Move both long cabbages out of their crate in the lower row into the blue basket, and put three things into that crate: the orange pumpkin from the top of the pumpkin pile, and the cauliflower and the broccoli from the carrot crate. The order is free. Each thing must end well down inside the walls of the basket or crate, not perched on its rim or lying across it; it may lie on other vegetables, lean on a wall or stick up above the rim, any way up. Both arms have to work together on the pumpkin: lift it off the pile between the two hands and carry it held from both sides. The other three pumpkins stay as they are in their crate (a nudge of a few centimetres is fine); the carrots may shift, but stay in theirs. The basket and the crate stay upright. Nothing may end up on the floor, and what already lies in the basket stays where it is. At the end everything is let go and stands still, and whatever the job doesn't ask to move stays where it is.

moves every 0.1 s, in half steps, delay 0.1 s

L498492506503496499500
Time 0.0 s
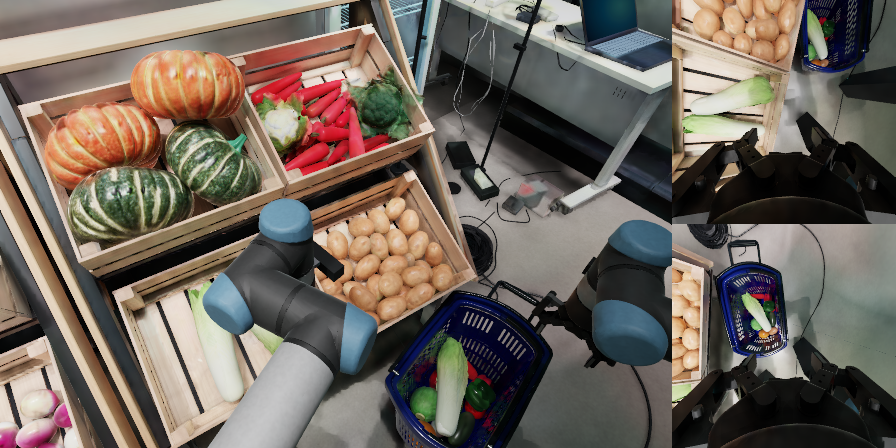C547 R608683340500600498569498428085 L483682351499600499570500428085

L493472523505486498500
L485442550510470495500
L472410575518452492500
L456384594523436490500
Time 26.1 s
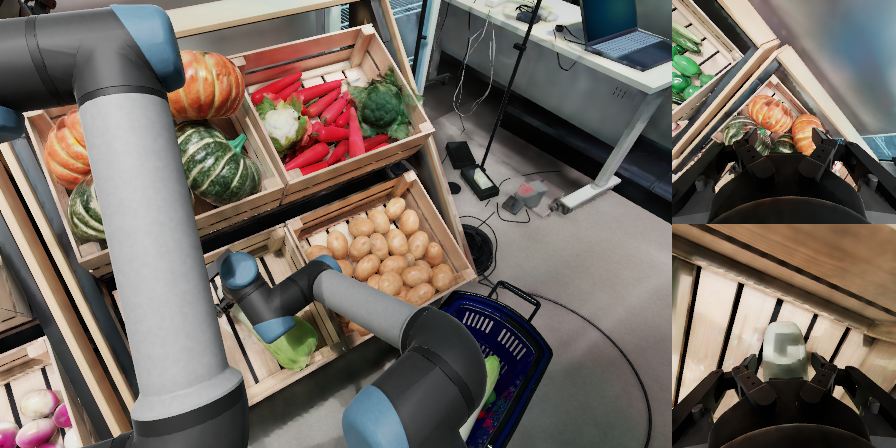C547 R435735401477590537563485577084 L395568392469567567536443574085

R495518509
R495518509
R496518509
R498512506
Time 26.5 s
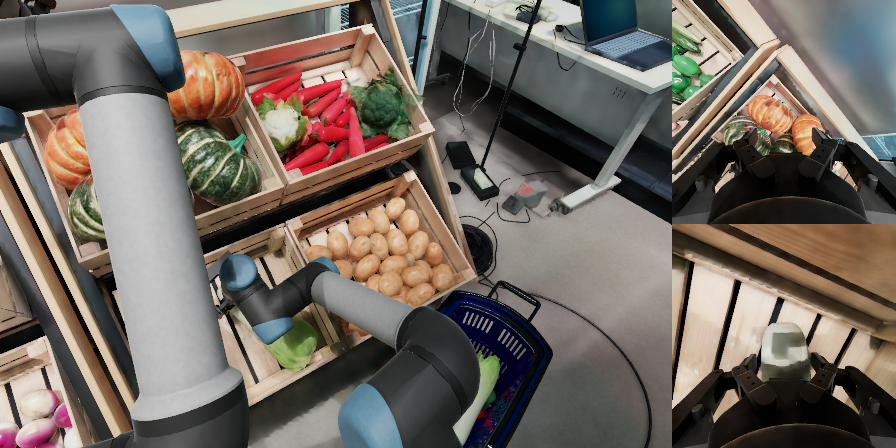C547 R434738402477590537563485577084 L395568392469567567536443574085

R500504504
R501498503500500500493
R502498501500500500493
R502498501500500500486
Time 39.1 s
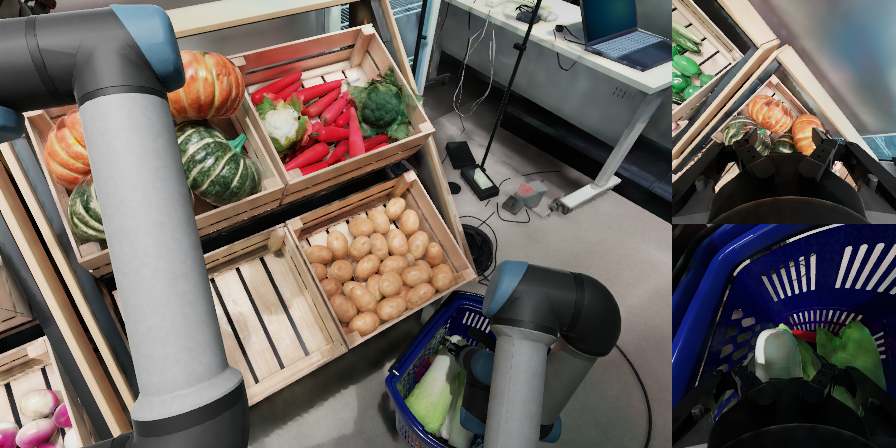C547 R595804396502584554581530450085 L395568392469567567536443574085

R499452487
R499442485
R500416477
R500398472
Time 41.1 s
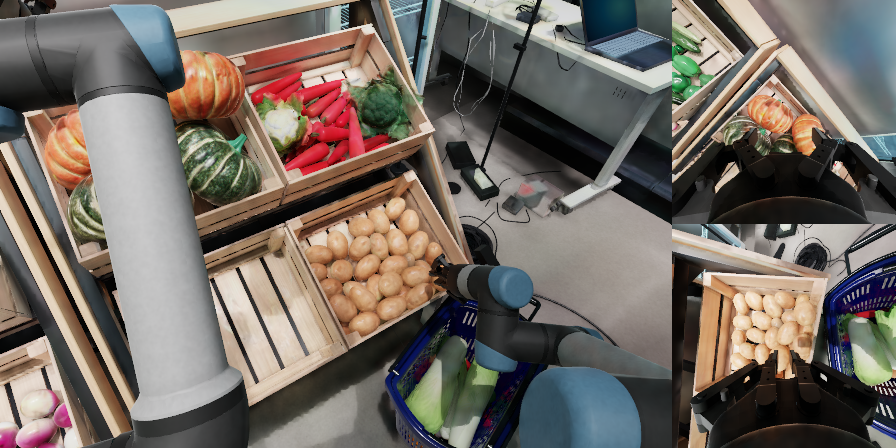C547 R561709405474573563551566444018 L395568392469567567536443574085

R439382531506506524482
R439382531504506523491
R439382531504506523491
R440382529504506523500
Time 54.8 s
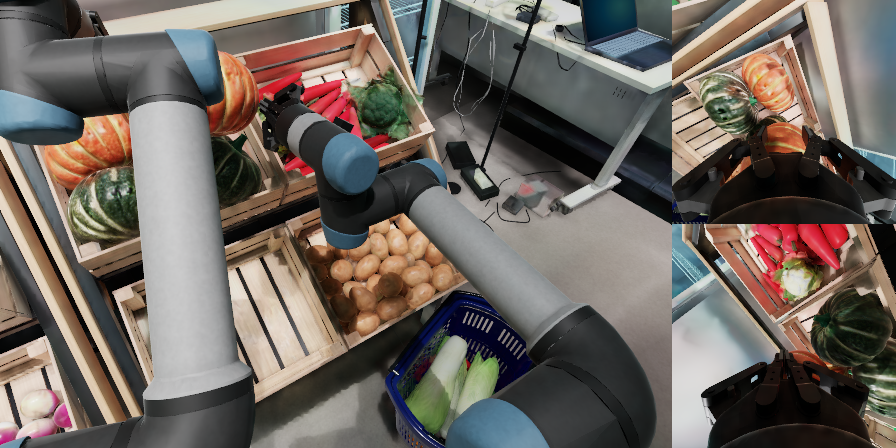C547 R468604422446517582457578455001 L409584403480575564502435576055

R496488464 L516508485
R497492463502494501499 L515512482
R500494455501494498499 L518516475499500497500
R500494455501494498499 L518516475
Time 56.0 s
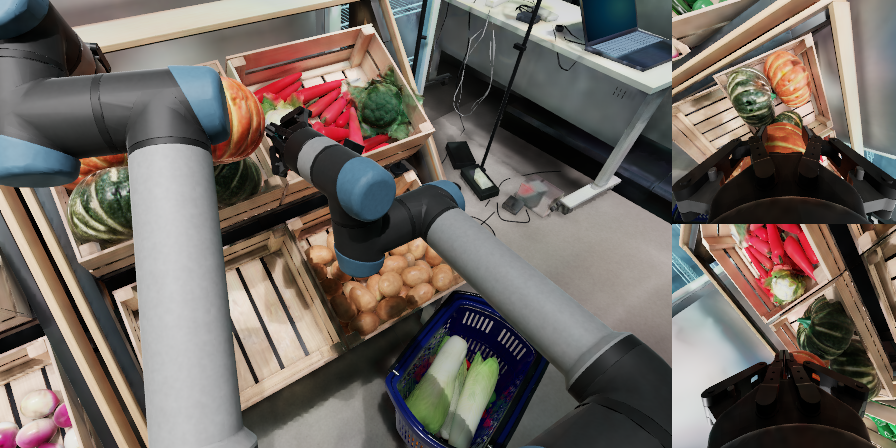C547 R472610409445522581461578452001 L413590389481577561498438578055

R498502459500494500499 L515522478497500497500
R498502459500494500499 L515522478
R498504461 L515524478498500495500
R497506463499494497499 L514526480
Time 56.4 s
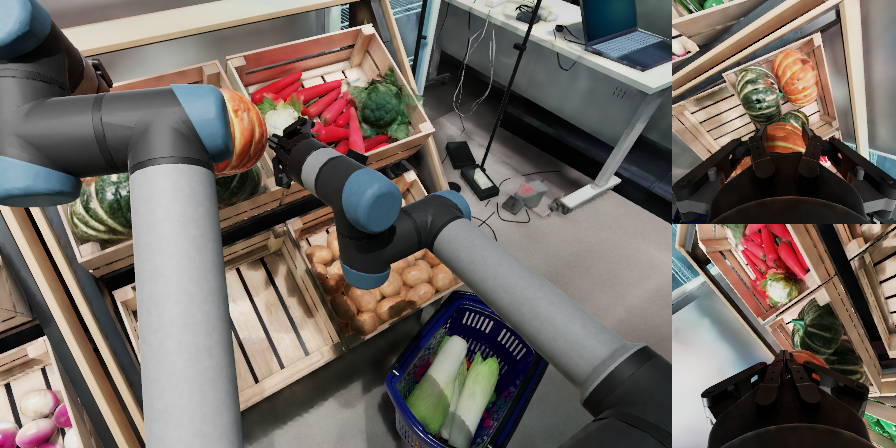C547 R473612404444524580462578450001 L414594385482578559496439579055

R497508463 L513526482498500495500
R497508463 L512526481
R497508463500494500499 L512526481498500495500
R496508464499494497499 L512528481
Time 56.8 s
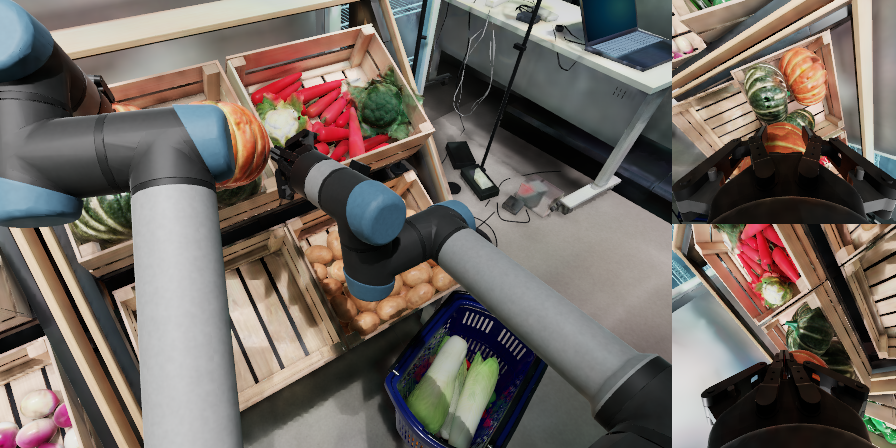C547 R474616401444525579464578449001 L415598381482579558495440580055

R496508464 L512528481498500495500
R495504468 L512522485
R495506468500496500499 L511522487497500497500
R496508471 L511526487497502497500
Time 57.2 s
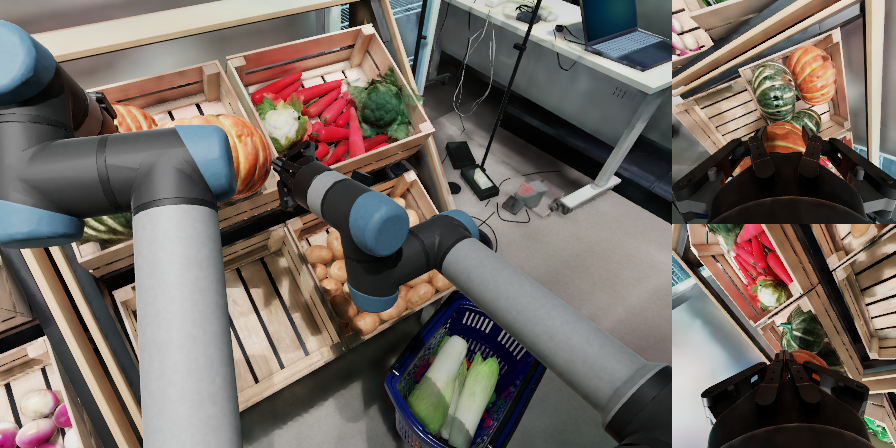C547 R475620397444527578465578448001 L416602377483580557493441581055

R497512469498494499499 L510532485498502495500
R497512469 L510532485498502495500
R495512468499494497499 L509530486
R497512469 L511530487497500497500
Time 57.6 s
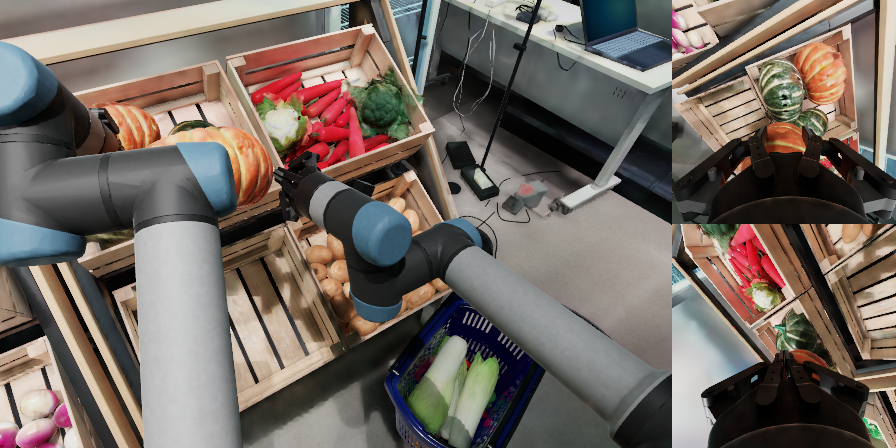C547 R475624394443529577467577446001 L416607374484582556492443582055

R497512469499496497499 L510530485498500495500
R496512471 L509528486
R494512472499496497499 L509530486498500495500
R495514473 L511530489
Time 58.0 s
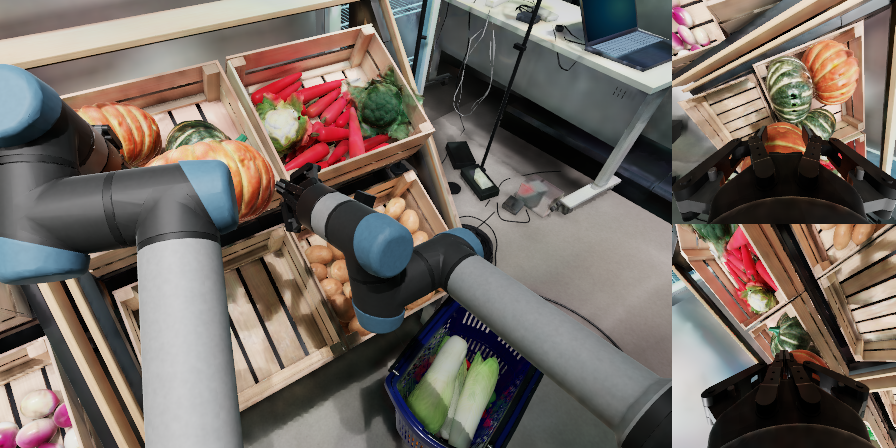C547 R476628392444531576468577445001 L417612371485583554490444582055

R495514473499494497499 L509532488498500495500
R495514473 L509532488
R494514472 L509532488498500495500
R495516473498496499499 L511532489
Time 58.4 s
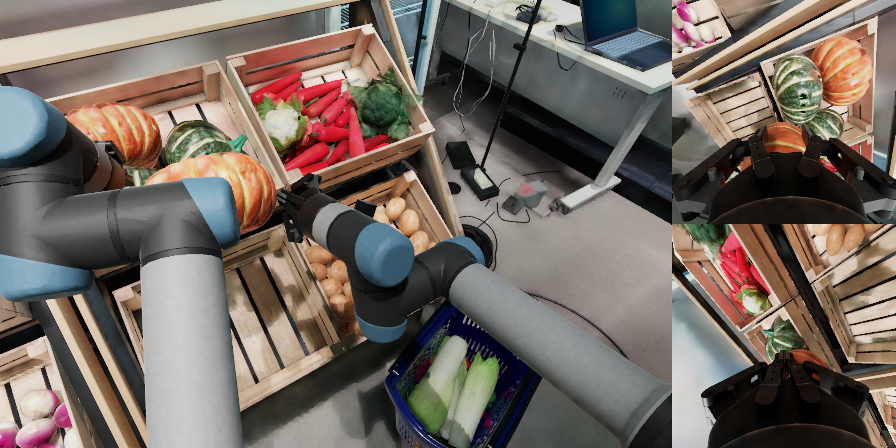C547 R476633389444533576470577444001 L417618369486584553489445583055

R495516473 L511532489498500495500
R495512474499496497499 L511530489
R495514474 L509530488498500495500
R495514474499494497499 L508530490
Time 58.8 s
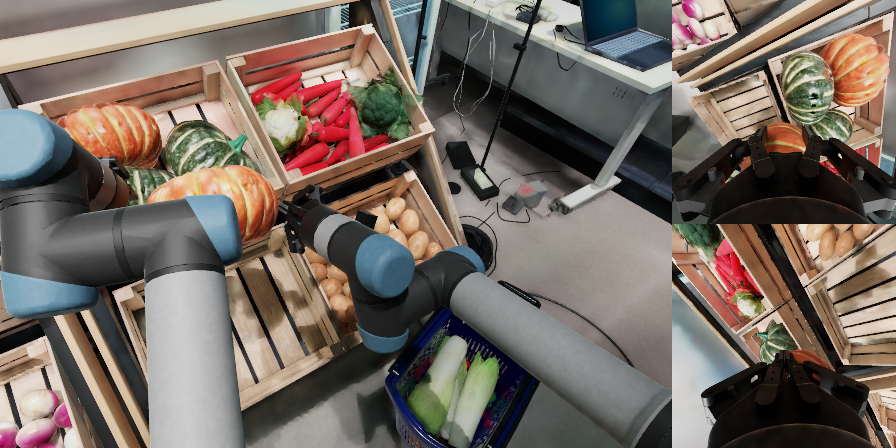C547 R477637387444536575472577442001 L418623366487585552487447584055

R495518474 L508532490498500495500
R495516474 L508532490
R495516474500496500499 L509532488498502495500
R495516474 L509532488
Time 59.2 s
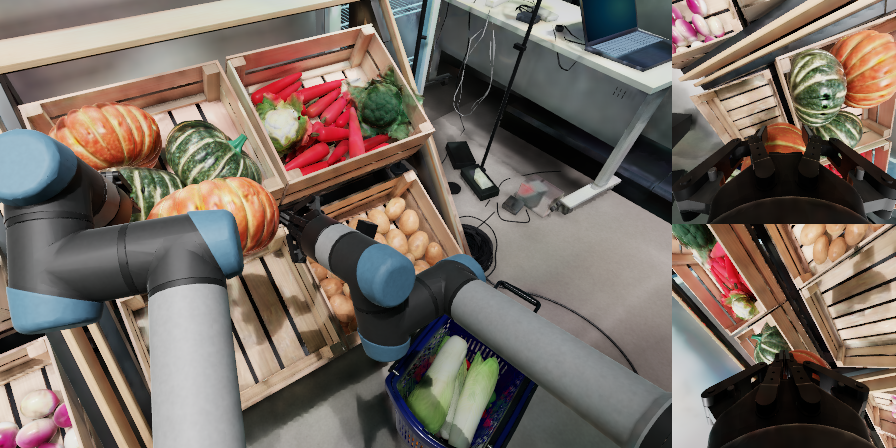C547 R477642385444537574473576441001 L418629364488585551486448584055

R494516476499496497499 L508532490498500495500
R494516476 L508532490
R493516478499496497499 L507530492498500495500
R494516476 L508530490
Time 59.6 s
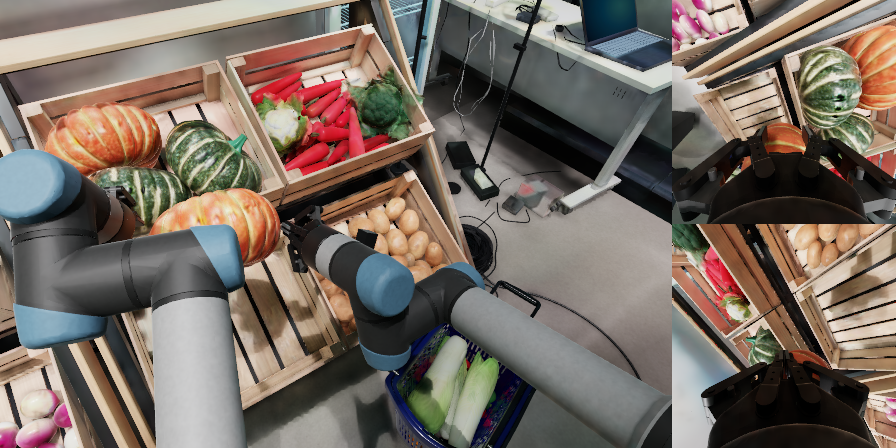C547 R478647383444539573475576440001 L418634362489586549484450585055

R494518476498494499499 L507532492498500495500
R494518476 L508534490
R493518478498494499499 L509532493498500495500
R493516478 L510532491
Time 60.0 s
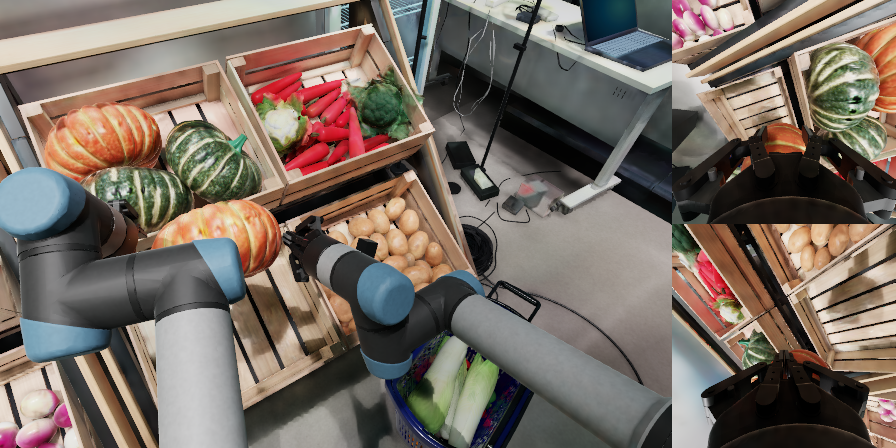C547 R478652381444541572476575439001 L418640360490587548483451586055

R493520478499496497499 L510532491498502495500
R493518478 L508532490
R493520478499496497499 L507530492498500495500
R493522478 L507532492
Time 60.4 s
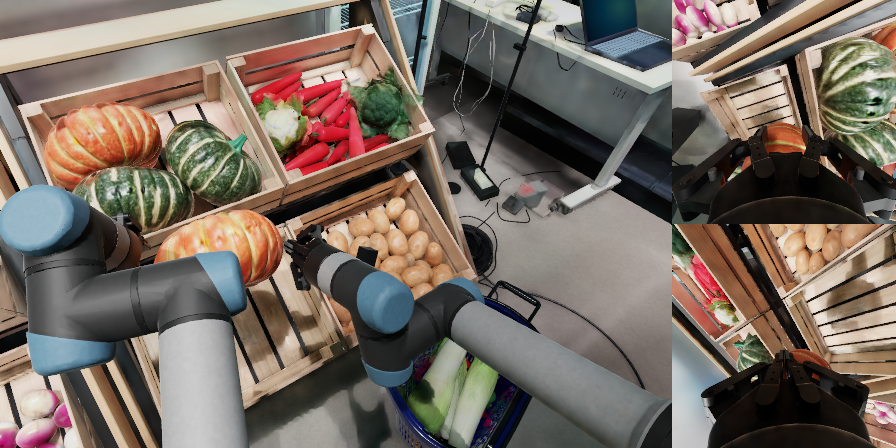C547 R478656379445543572478575438001 L419645358491588547482453586055

R493524480496496499499 L507532492500500496500
R493524480 L507532492500502496500
R491524479497494497499 L507532492498500493500
R491524479499494497499 L508532490
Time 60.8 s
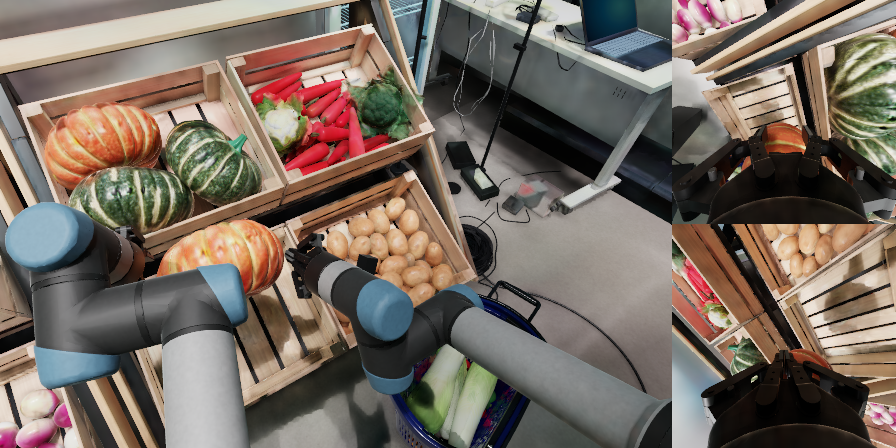C547 R479661377445545571479575437001 L419651356493589545481454587055

R493524480 L508532490
R493524480498496499499 L507530492500502496500
R491524479 L507530494
R490526481496496499499 L507530494498500495500
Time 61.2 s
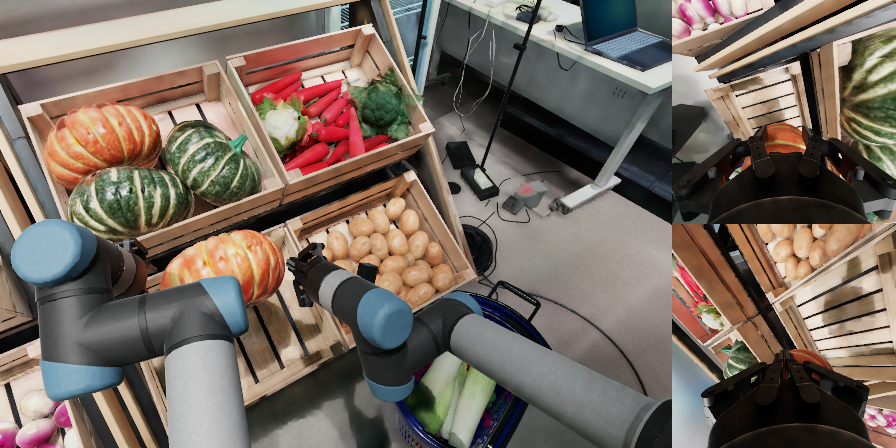C547 R479666376445546570481574436001 L419656354494589545480455587055

R492528482 L507532492
R492526482497494497499 L507534492
R491526479 L507534492500500496500
R491526479 L507532492
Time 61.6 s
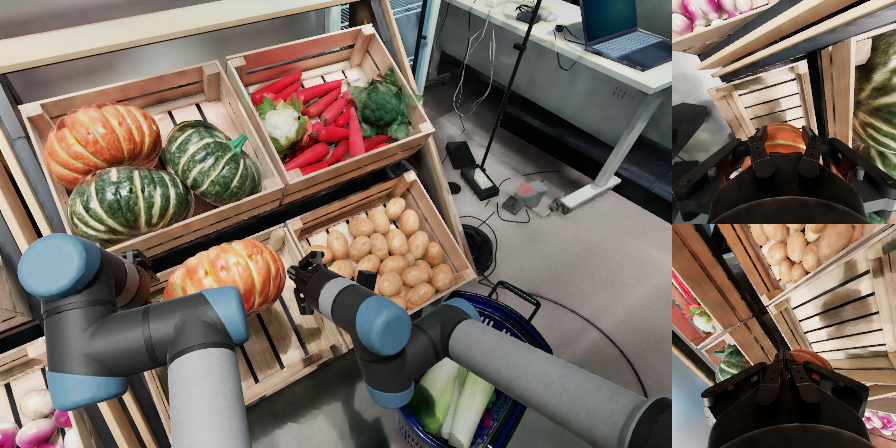C547 R479671374446548569483574435001 L419662352495590543478456587055

R491528479498496499499 L507532492498500495500
R492524482 L507530492
R492524482496496499499 L507530494498502495500
R492526482 L508532495
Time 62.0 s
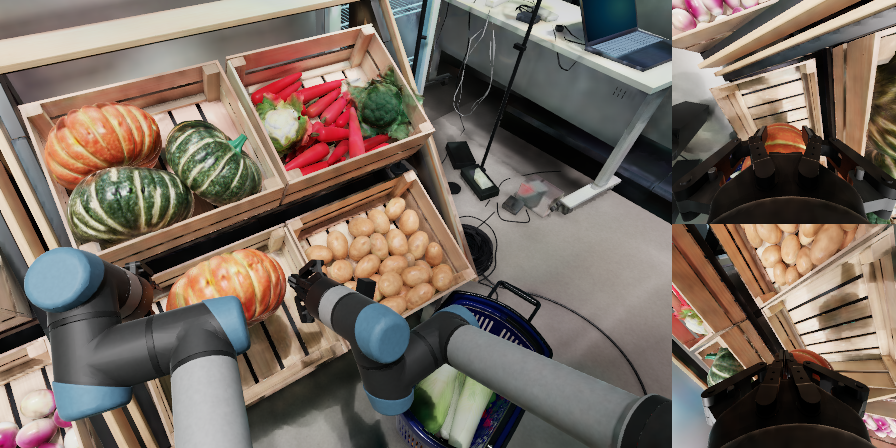C547 R479676373446550568484573434001 L419668351496591542477458588055

R492528482496496499499 L507534494498500495500
R492528482 L507534494
R490526481499496497499 L507532494498500495500
R492526482499496497499 L507532494
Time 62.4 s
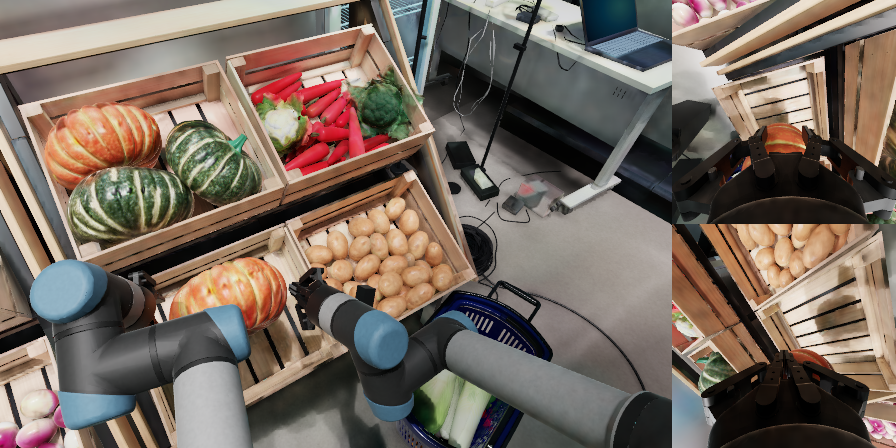C547 R479681371447551567485572433001 L419674349497591541476460588055

R492526482497494497499 L507532492498500495500
R492526482496494499499 L507532494
R491526484 L507532494
R491526484 L506532496500500496500
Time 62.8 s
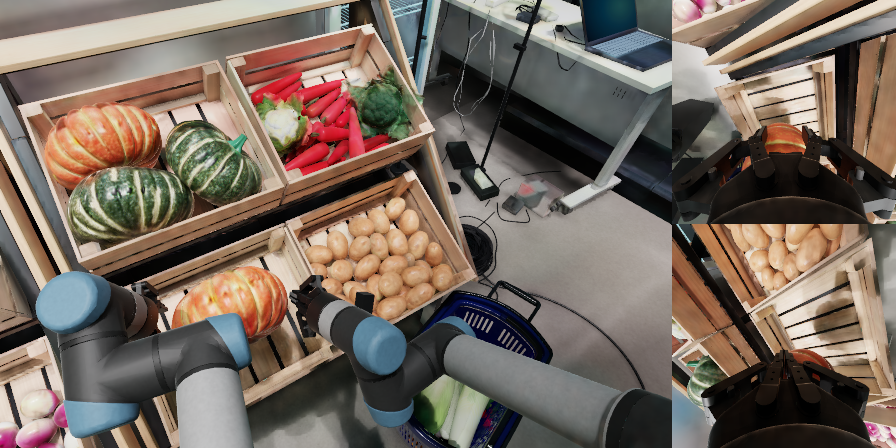C547 R479686370447553566487572431001 L419679348498592539475461589055

R491528484498496499499 L507532494
R492528482 L507532494498500495500
R492528482497496497499 L508534495
R492526482 L507534494498502495500
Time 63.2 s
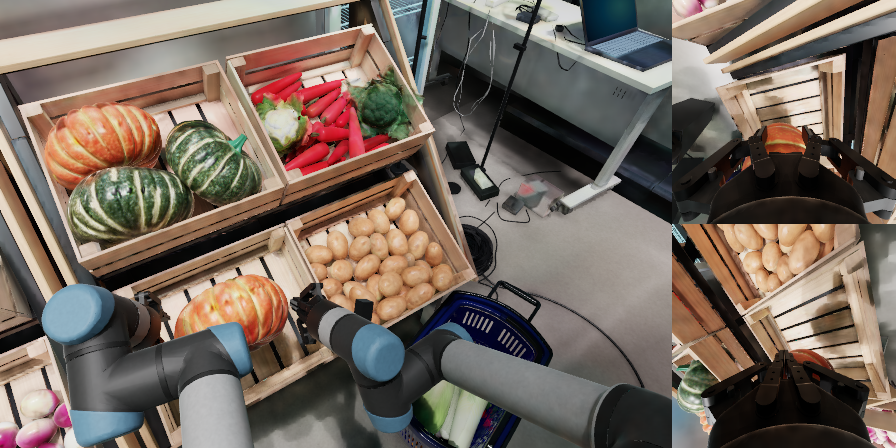C547 R479691369447555565488571431001 L419685346499592538474463589055

R491526484 L507534494
R491526484498496499499 L506532496500500494500
R491526484 L508532497
R491526484496496499499 L506532496500500496500
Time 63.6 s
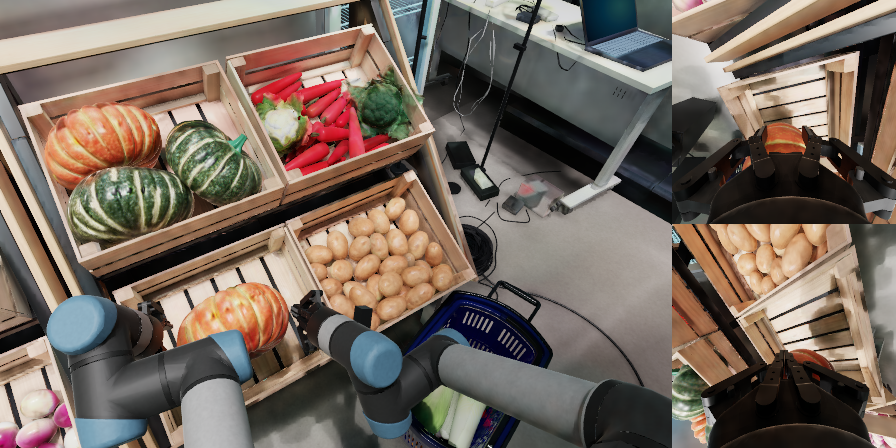C547 R479696368448556565489571430001 L419691345501593538473464589055

R491528484 L506534496498500495500
R489528485496494499499 L506534496
R491530484 L506534496
R489528483499496497499 L506534496500500496500
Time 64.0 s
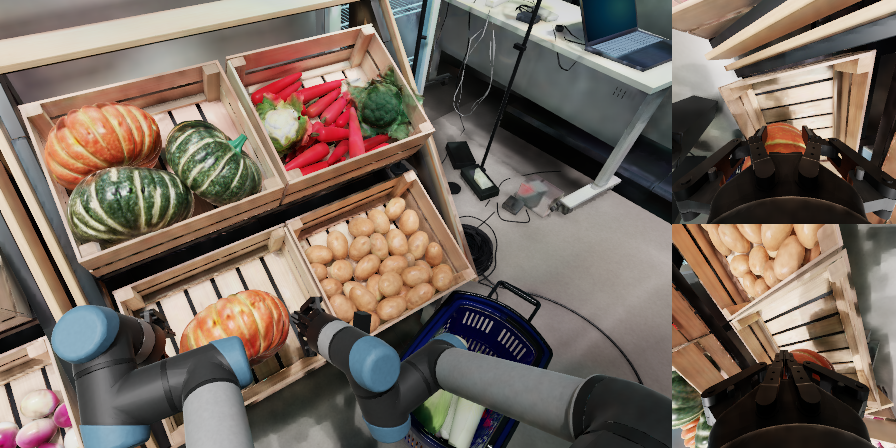C547 R479701367449558563491570429001 L419696344502593537472465590055

R491528484498496499499 L506534496
R490524486 L506530496498500495500
R490524486498494499499 L507530498
R490526488 L505532498
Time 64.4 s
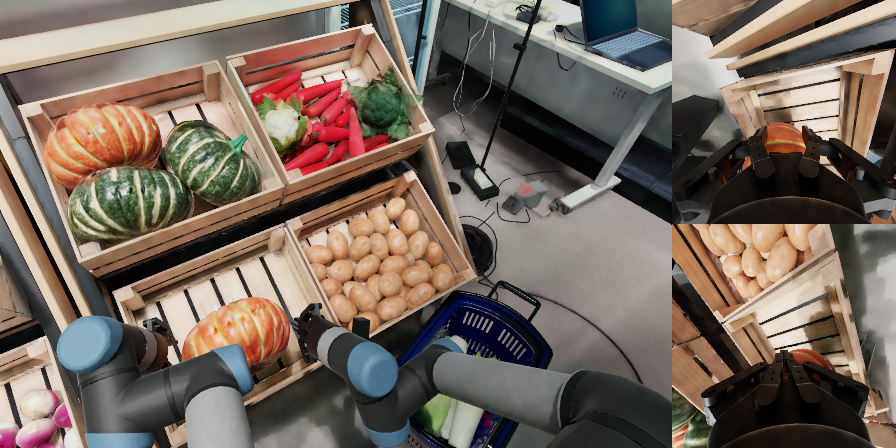C547 R479706366449559563492569428001 L419702343503593535471467590055

R490528488496496499499 L505534498500502496500
R488528487 L505534498
R490528486 L505534498498500495500
R490530486498496499499 L505534498
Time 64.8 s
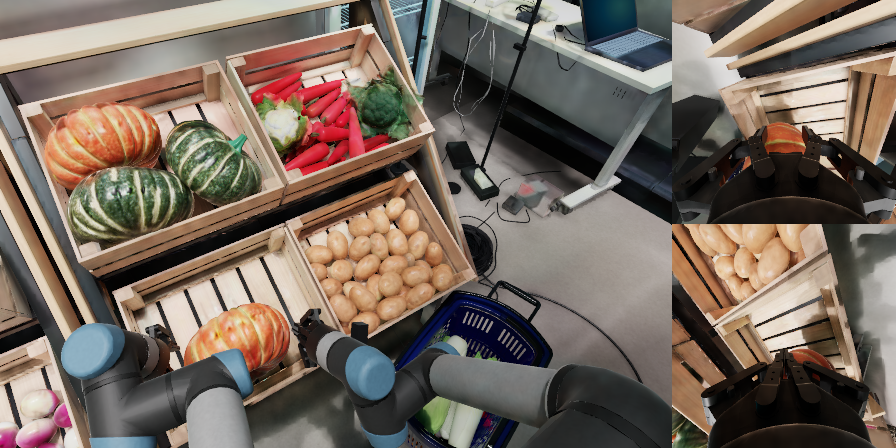C547 R479712365450560562493568427001 L419708342504594535471468590055

R490524486 L505530498
R489524489 L504530500
R489526489498496499499 L504532500500500496500
R489530489 L504534501
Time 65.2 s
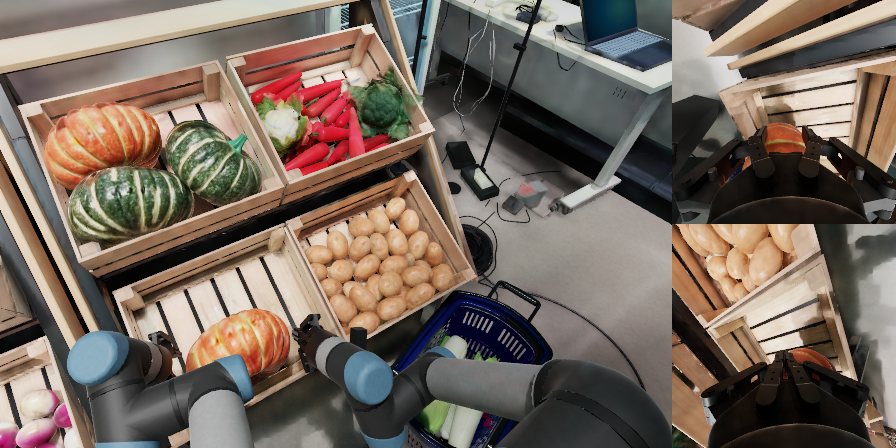C547 R478717365450561561494568427001 L418713341505594534470469590055

R489528489 L504534501
R486528491498496499499 L504532501500502496500
R489522489 L504526501
R488520491 L505524504
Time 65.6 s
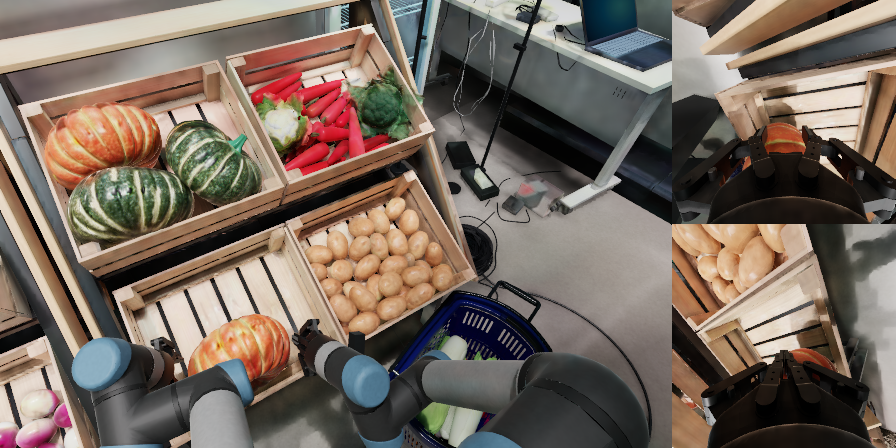C547 R478722365451563560495567426001 L418719341506594533470470590055

R488518493 L505524504
R487520495 L504526506
R487518495 L502522505499500497500
R487514495500496500499 L504520506
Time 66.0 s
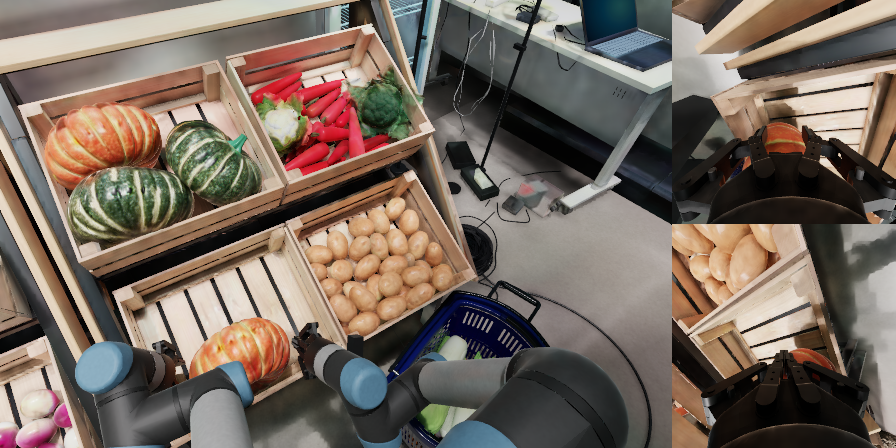C547 R478726365451563560495567426001 L417723342506594533469470590055

R487512495 L505518504
R487506495 L505514504
R487506495 L503512503
R485506494 L502512505
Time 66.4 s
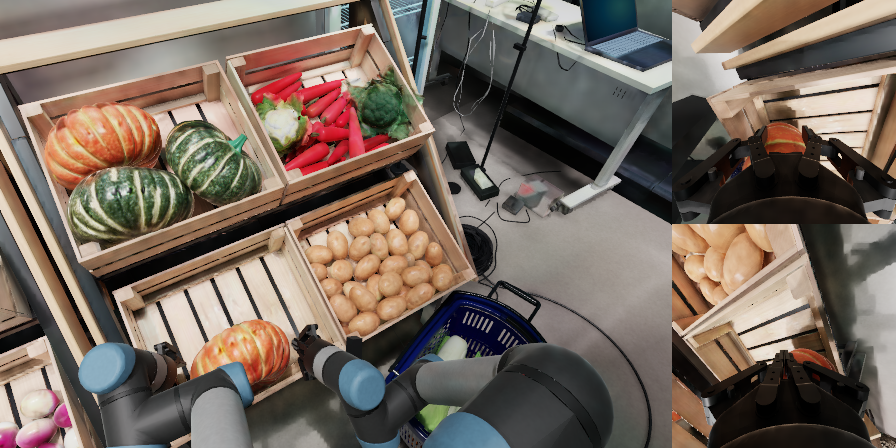C547 R477729366451563560496567426001 L417725342507594533469471590055

R484508496 L504512506
R486506497 L504512506
R487504495 L505510504
R487502495 L504510506
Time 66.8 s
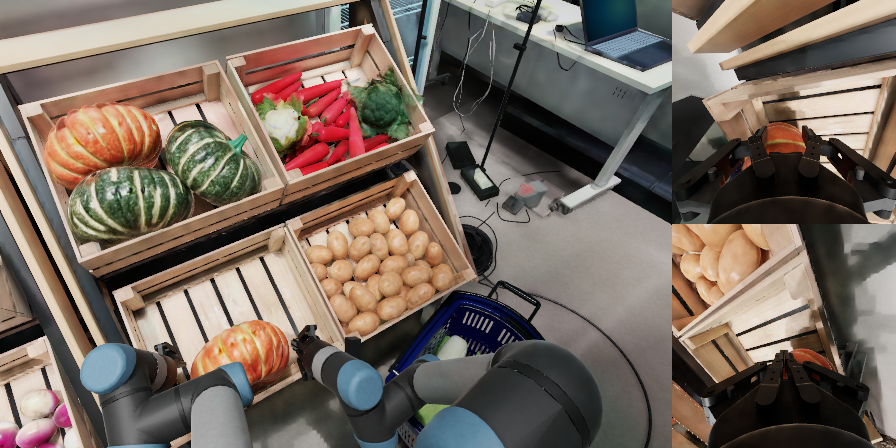C547 R477731366451563560496567426001 L416727343506594533469471590055

R487504495 L505510504
R487502495 L505510504
R487502495 L505508504
R487500495 L505506504
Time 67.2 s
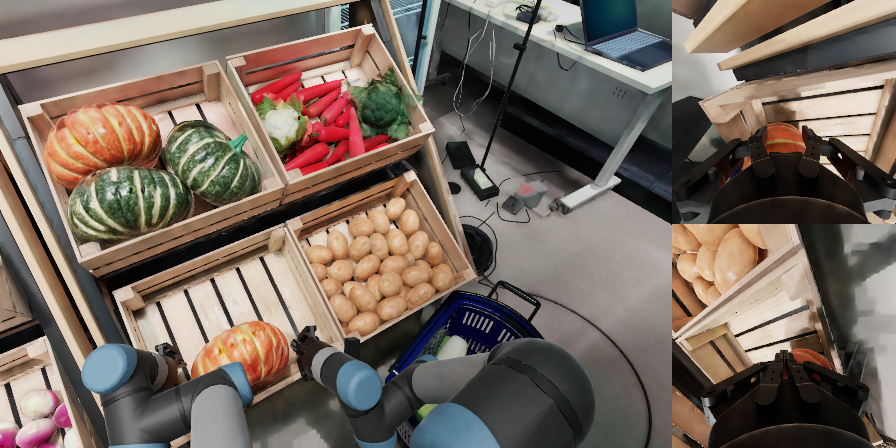C547 R476732367451563560496567426001 L416729343506594533469471591055

R487500495 L505506504
R487498495 L505506504
R487498495 L505506504
R487498495 L507506505
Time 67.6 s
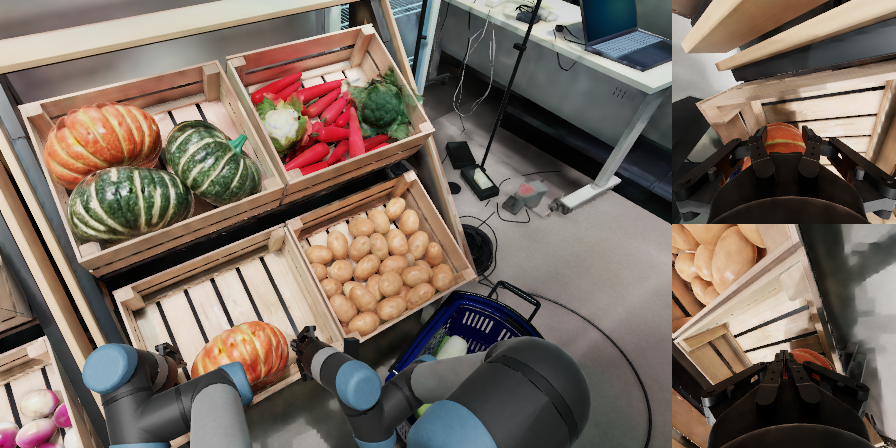C547 R476733367451563560496567426001 L416729344506594533469471590055

R487500495 L507506503
R489502496 L507508503
R488502493 L507508505
R489502494 L505508504
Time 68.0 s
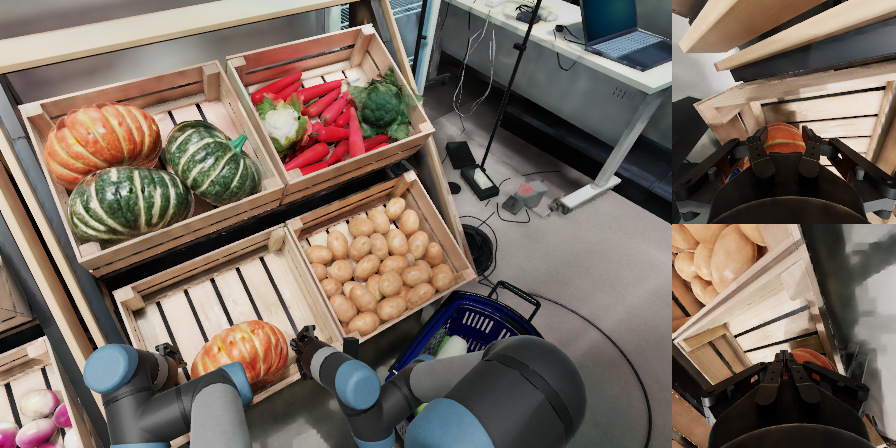C547 R476733368451563560496567426001 L416730344506594533469471590055

R489504494 L505506504
R489502494 L506504502
R490502492 L506502502
R490500492 L506500502
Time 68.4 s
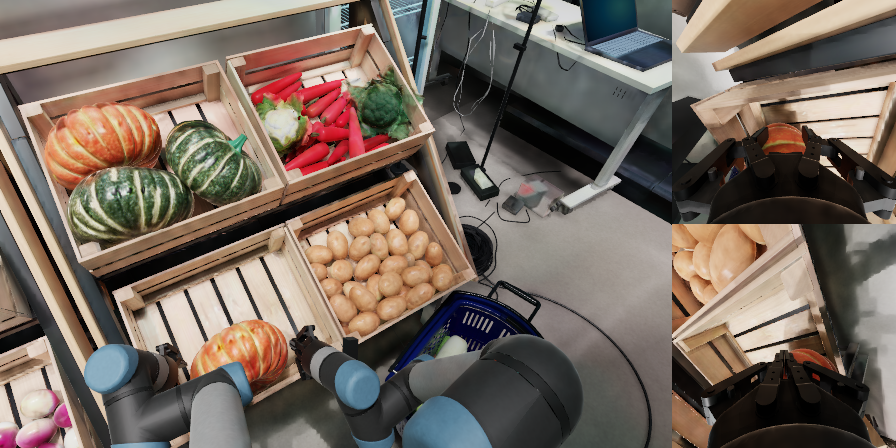C547 R475734368451563560496567426001 L416731344507594533469471591055

R490500492 L506500502
R490500492 L506500502
R491500490 L506500502
R491500490 L506500502
R491500490 L506500502
R492500493 L506500502
R496502494 L504500501
R496502494 L502500501
R498502495498498499499
R500502496 L500500500
R499502497
R503500499 L496500499
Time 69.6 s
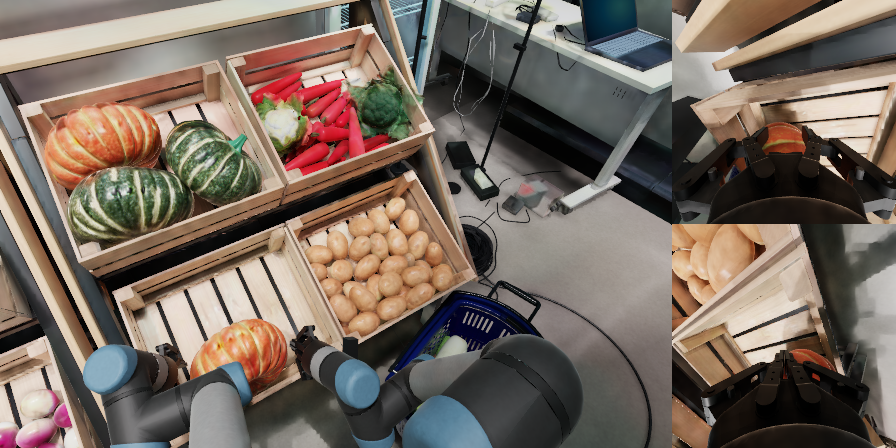C547 R475734368451564559496567426001 L415731344507594533469471591055

R506498500 L494500498
R510500502 L491500496
R513498505 L489500496
R513488500 L492486493
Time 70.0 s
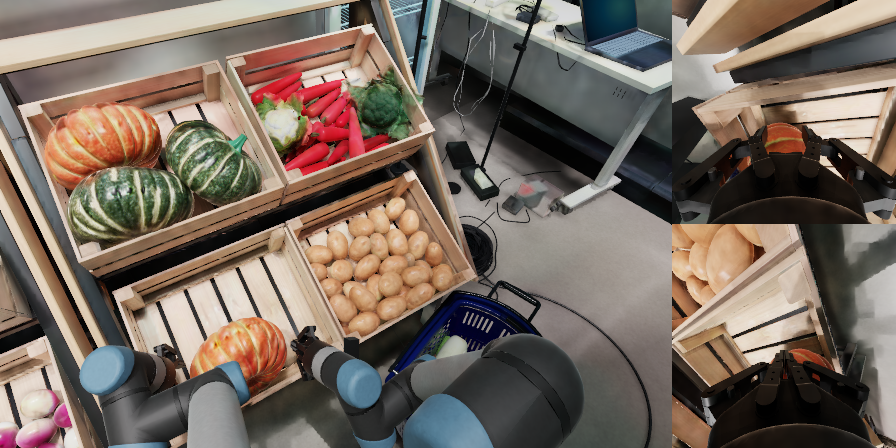C547 R476735368450564559497567425001 L414731344507594533469471591055

R513478494 L500474489
R515464484 L506454483
R518456481 L508444479
R522442476 L514416475
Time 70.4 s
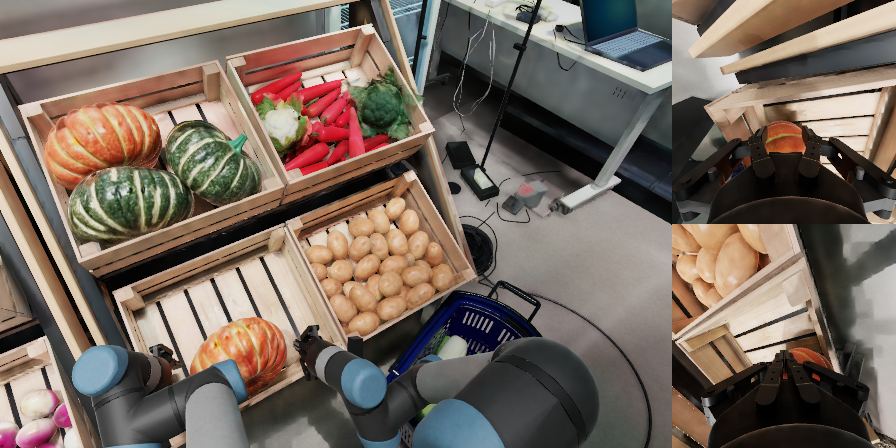C547 R479730366450564559497566425001 L415724341508594532469471591055

R524434475 L516398474501500503500
R529420481500504500499 L525384501507504505500
R532412489 L530384528509508505500
R534404511499508502499 L536388556512512507500
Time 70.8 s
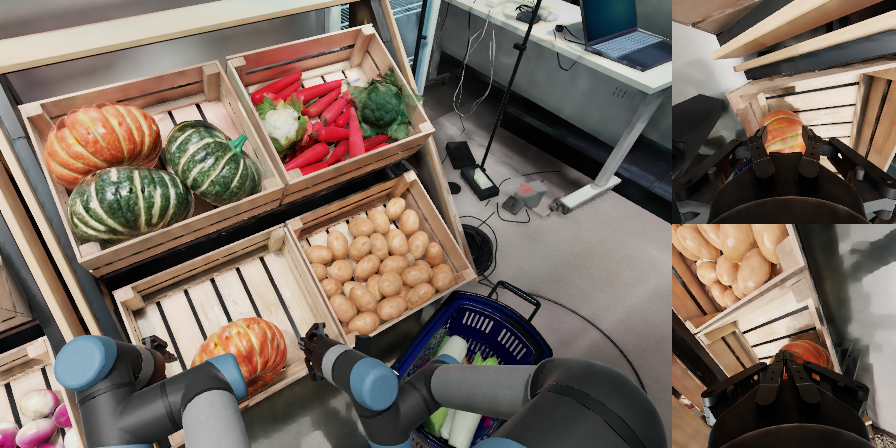C547 R483717362452564560496566425001 L419705340507593535472468590055

R537404527497510503499 L537392565512514509500
R534406547497512503499 L537396572514514509500
R533408553497512503499 L536396574514514508500
R531410561497512501499 L537396572514512508495
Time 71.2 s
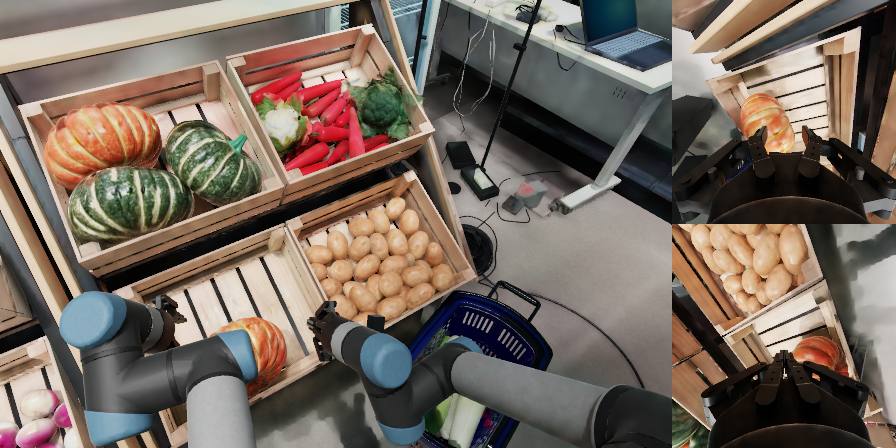C547 R489701369455565561490564424001 L426686353505591542481460590055

R531408559497514503499 L537396572512514507495
R531408561497514503499 L537396572512514509494
R533408560497514503499 L537398572512514507500
R532408561497512503499 L539398572514512508500
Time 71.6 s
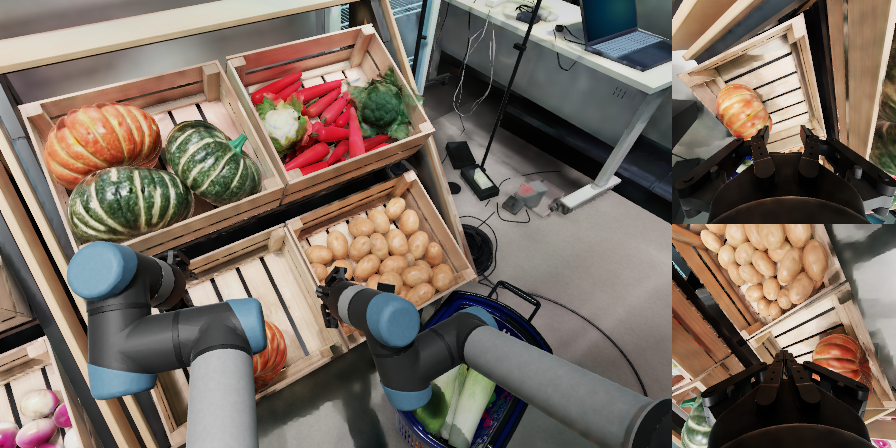C547 R494686379459566563483562423001 L433667366505587549491452587049

R531408559497512503499 L537398572512512507500
R531408559497512503499 L537398572512514509500
R531408559497514501499 L537398572512514509500
R533406560497514501499 L539400572514514509500
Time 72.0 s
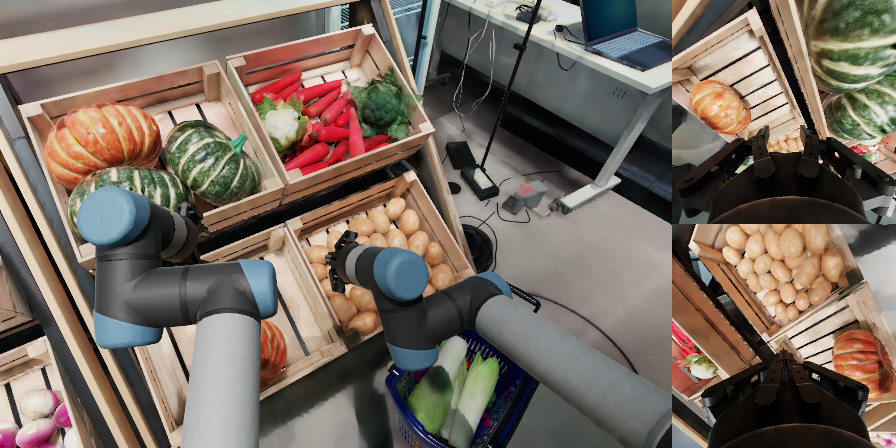C547 R499671390463568564477560423001 L440648379506583555501445583049

R533408560497514503499 L536400574514512508500
R523438536499508502499 L523436547509508505500
R511470515 L509472521
R504494500
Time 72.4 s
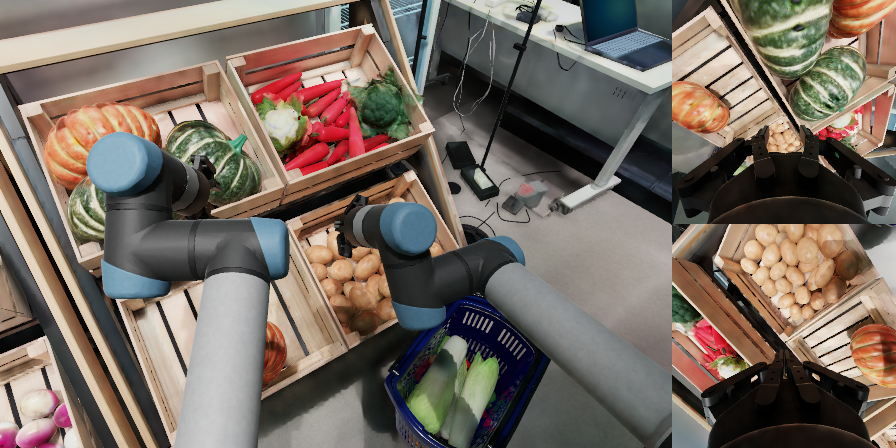C547 R503660397466568565472559424001 L444635388506580560507440579049

R504494501
R503494499
R502496501
hold
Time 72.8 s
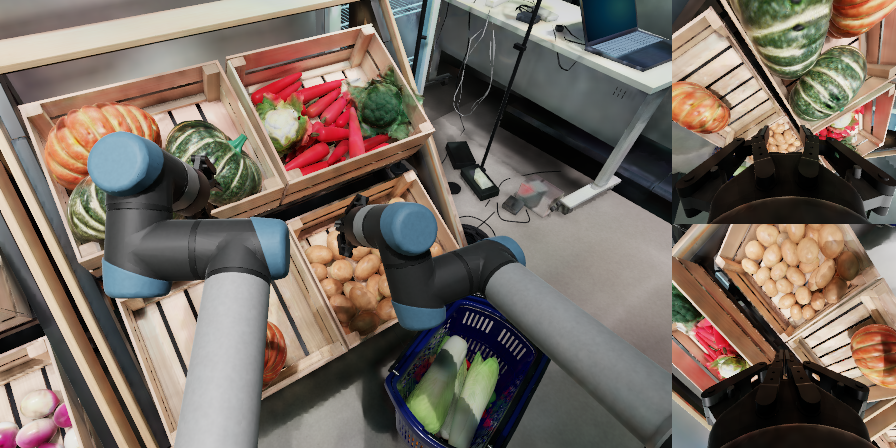C547 R503659397466568565472559424001 L444635388506580560507440580049

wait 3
R500498504
R502492522497504501499
R505484549497506501499
R511478579495510502499
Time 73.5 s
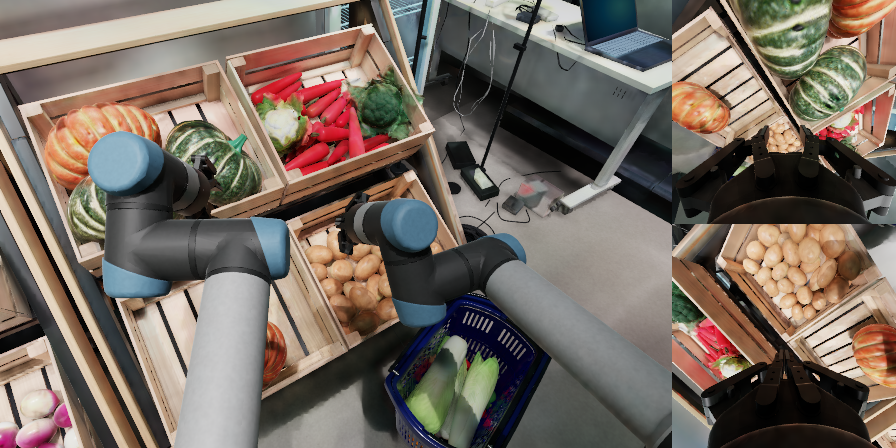C547 R504658401467568565470558424001 L444635388506580560507440580049

R517476603495512502499
R522474622493516502499
R528474635493518502499
R537474645493522502499
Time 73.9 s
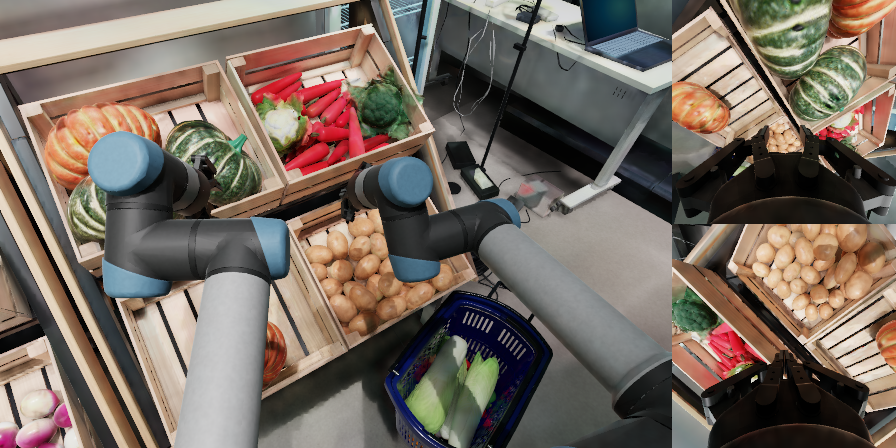C547 R507652421472570566463555425001 L444635388506580560507440580049

R547476652492522503499
R557482654492524503499
R566486653492524503499
R573494645492524503499
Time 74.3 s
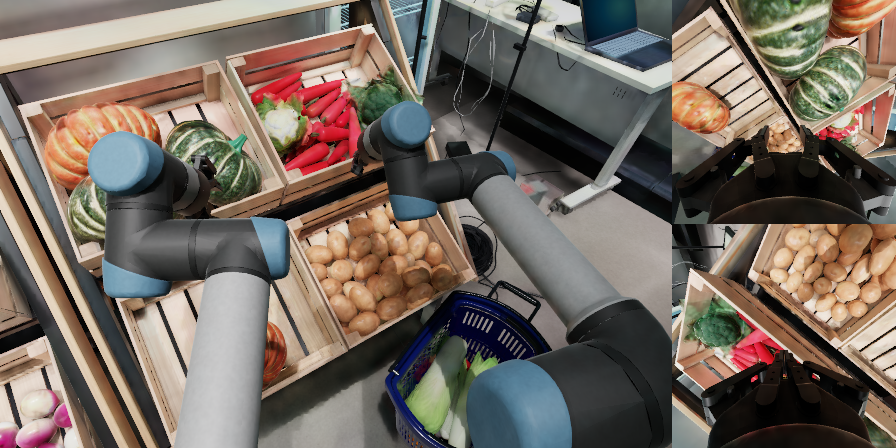C547 R517647449480572566451551429001 L444635388506580560507440580049

R577498636490524503499
R581508625490522503499
R582512612492522503499
R580518599494520504499
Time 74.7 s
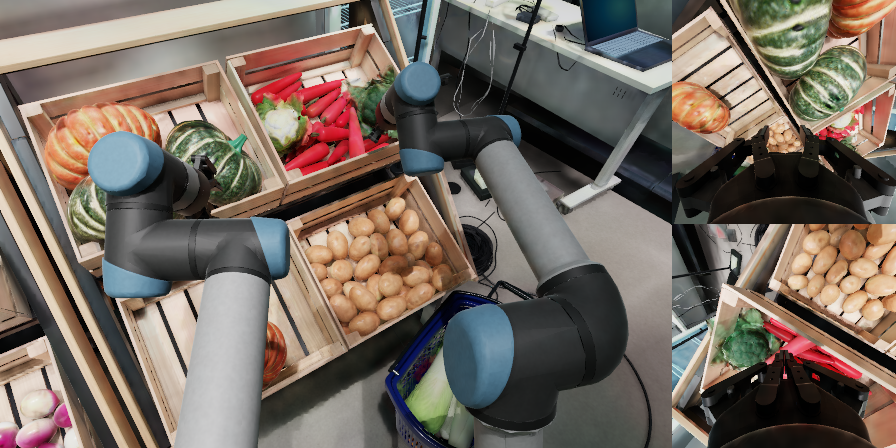C547 R531647472488575565440547435001 L444635388506580560507440580049

R575518584495518502499
R568520568493516502499
R557518552495514502499
R543518538495510502499
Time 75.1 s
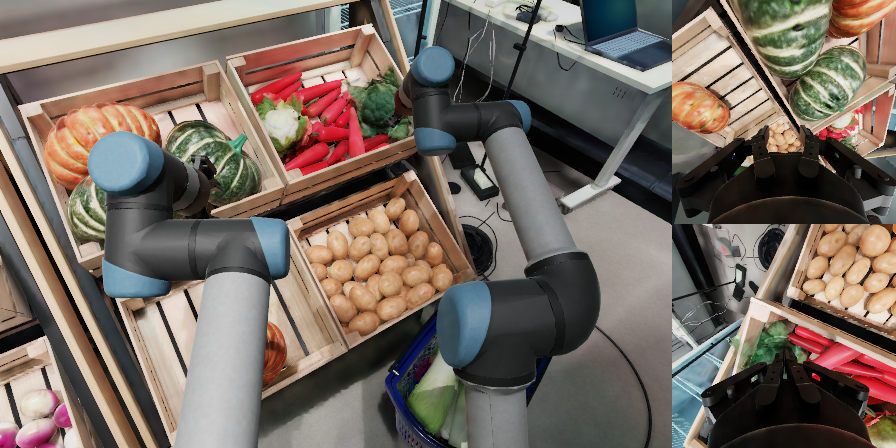C547 R544648485493577563433543440001 L444635388506580560507440580049

R528516523497506501499
R513512511
R505510504
R501508503
